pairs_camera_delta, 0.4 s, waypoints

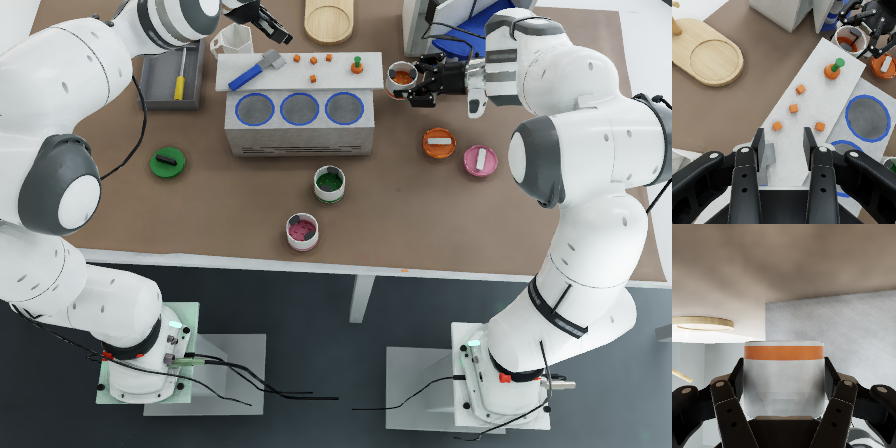R 152 -340 1223, -88 -8 47, -28 89 -37, 71. L -115 -405 1086, 50 13 86, 55 72 -43, 40. Camera 1094, 1 -37 -93

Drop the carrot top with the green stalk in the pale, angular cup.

R: position x=+0 y=+0 z=+0 grip=-40 | L: position x=+152 y=+17 z=+15 rotation rx=+11.3 ry=+22.1 rz=+19.7 grip=-1
